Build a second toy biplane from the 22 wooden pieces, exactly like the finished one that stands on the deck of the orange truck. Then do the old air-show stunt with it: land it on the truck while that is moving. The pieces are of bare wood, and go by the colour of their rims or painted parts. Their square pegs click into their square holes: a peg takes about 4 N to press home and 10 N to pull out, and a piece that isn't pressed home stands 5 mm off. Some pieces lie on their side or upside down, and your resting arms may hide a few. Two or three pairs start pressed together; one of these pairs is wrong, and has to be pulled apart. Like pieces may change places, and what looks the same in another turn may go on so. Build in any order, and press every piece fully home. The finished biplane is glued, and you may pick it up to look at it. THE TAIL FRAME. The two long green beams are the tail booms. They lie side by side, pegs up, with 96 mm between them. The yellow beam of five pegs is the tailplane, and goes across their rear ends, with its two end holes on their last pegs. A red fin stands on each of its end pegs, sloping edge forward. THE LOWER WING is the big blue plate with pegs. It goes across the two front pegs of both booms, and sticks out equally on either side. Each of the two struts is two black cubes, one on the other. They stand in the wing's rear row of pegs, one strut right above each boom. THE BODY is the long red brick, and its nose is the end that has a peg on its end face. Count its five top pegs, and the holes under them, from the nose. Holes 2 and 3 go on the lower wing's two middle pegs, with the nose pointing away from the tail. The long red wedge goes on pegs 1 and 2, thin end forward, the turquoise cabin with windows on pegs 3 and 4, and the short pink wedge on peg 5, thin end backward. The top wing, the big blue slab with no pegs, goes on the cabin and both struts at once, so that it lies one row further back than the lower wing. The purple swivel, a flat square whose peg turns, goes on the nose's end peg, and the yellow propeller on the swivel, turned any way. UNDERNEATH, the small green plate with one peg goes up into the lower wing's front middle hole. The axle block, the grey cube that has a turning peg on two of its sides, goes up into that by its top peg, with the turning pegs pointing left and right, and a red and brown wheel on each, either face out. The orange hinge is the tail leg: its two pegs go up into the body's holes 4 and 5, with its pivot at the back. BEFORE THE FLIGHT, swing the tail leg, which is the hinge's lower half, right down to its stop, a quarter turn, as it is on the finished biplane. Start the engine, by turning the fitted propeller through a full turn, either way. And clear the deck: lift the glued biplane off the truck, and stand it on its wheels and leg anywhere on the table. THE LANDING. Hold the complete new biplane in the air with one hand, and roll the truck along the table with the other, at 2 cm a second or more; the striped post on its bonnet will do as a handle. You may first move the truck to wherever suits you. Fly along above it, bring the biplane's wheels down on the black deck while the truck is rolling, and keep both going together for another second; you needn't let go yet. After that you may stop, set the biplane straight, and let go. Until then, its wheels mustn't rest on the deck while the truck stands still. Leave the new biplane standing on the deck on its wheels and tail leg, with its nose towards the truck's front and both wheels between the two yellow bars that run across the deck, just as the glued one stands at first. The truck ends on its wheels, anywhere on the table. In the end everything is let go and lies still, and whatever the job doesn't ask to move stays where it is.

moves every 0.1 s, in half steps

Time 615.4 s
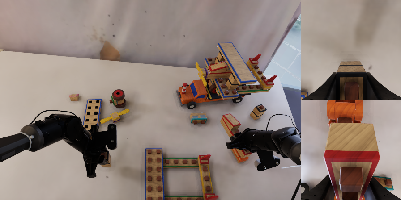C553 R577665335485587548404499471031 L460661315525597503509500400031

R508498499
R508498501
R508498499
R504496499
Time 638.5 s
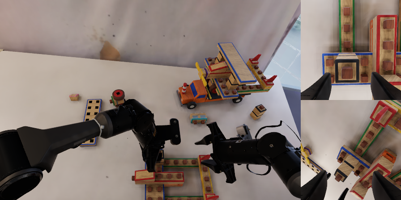C553 R536643314452581533533552421052 L503654316524597498500498400049

R549490580527464476500 L495490507
R551492578527466476500 L497492505
R536496554518476483500 L498496502
R539498551518476483500
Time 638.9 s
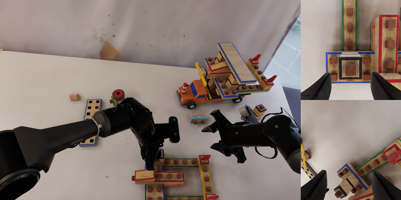C553 R544641325455582536551557436052 L503652317524597500500500400049

R546498558520474481500
R537498547516478484500
R543500551518476481500
R550502554517474479500
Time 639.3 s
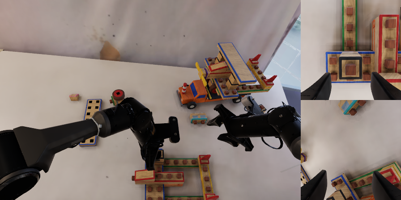C553 R550641332458582538564557448052 L503652317524597500500499400049

R542502545516480484500
R549502548516478482500
R556504553517474479500
R546502544516478484500
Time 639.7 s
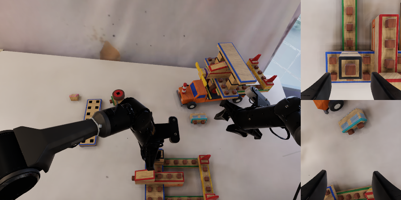C553 R558642340461583540575554462052 L503652316524597499500499400049

R552506543516476482500
R559508546517474479500
R548506542514478482500
R556508541515476480500
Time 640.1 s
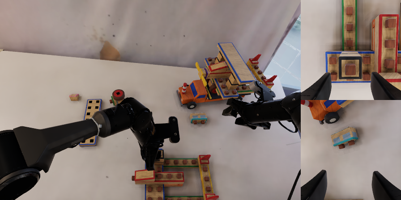C553 R567643346464583541584549476052 L503652316524597499500499400049

R563510544515474478500
R553508535514478482500
R559512534513478480500
R566514537513474478500
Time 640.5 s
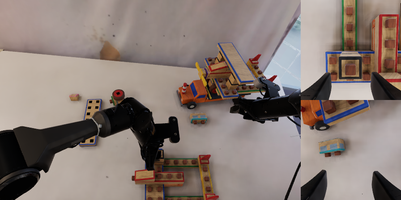C553 R574645350466584543590542488052 L503652316524597500500499400049

R557512533511478480500
R561514532511476478500
R567516531513474478500
R558512526511478480500
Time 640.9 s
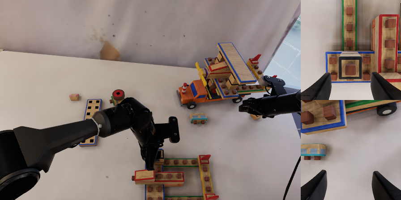C553 R586648355470585544595531505052 L503652316524597500500499400049

R566516525511476480500
R570518527511474476500
R562516524511478480500
R565520519511476478500
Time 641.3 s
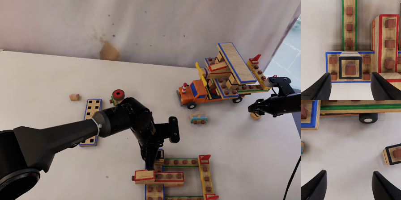C553 R596651358474586545596520519052 L503652316524597500500499400049

R569522519511474478500
R563520520509478479500
R557520516507480481500
R546518514506482485500
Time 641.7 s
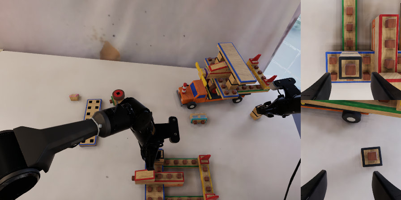C553 R606654360477586546595509531052 L503652316524597500500499400049

R542516512506484487500
R538516511504486487500
R525510509503492492500
R515510510503494494500
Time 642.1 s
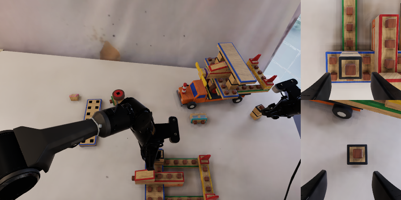C553 R611657361479587545593503537052 L503652316524597500500499400049

R508512513503496495500
R508514515
R506514517
R509514519503498495500
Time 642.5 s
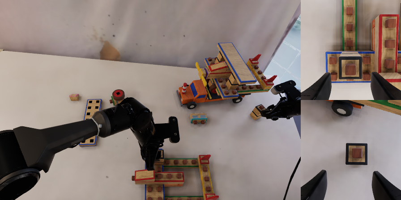C553 R611659362478587544592503539052 L503652316524597500500499400049

R509512519505498495500
R506508517505498495500
R504504516506498497500
R504500514
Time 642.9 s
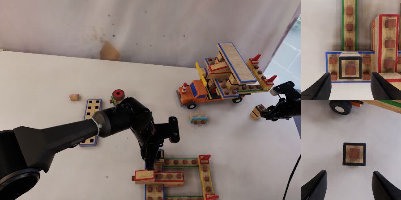C553 R612661362479587544591502541052 L503652316524597500500499400049

R502498514
R502496514
R504496514
R502496512
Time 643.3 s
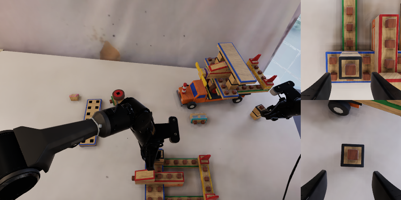C553 R612661363479587545591501541052 L503652316524597500500499400049

R499498508
R499498504
hold
hold
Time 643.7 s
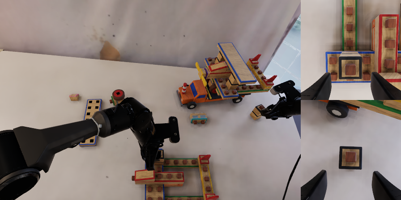C553 R613661364479586546591500541052 L503652316524597500500499400049

hold
R497516508498502498500
R494532515
R496530513498504498500
R494530513
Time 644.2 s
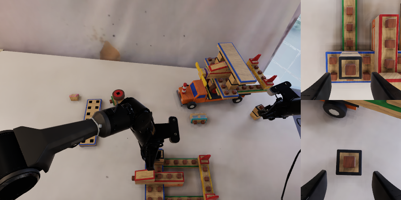C553 R612665366480586546592499540052 L503652316524597500500499400049

R494526513
R494526513
R493520511
R495516509
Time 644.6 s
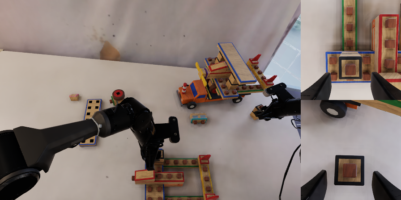C553 R611669368480587546592499540052 L503652316524597500500499400049

R497514508
R497516508
R495516509
R495514509
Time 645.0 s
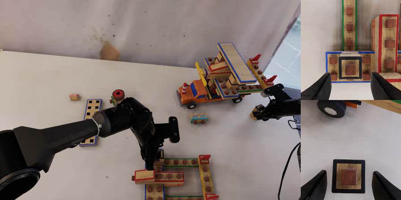C553 R611671369481587546592499540052 L503652316524597500500499400049

R497508506
R496502503
hold
hold
hold
